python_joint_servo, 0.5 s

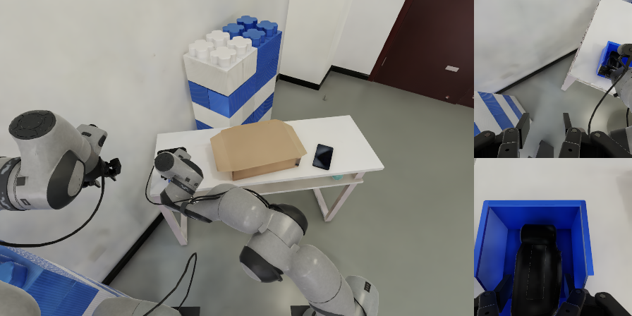R joints 55 43 -9 -72 -15 135 46, 594 295 784, 46 9 -88, 20 -98 0, 65. L joints -10 -47 13 -123 19 94 -28, 350 425 1108, 29 17 -94, 50 -87 0, 43. Camera -54 8 1706, 63 1 -78, -1 -100 -1
right.servo_j([0.962, 0.746, -0.162, -1.249, -0.262, 2.362, 0.806])
right.gripper.move(0.065)
left.servo_j([-0.168, -0.816, 0.229, -2.143, 0.329, 1.645, -0.495])
left.gripper.move(0.043)

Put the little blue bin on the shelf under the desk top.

right.servo_j([0.980, 0.660, -0.162, -1.306, -0.275, 2.333, 0.813])
left.gripper.move(0.044)
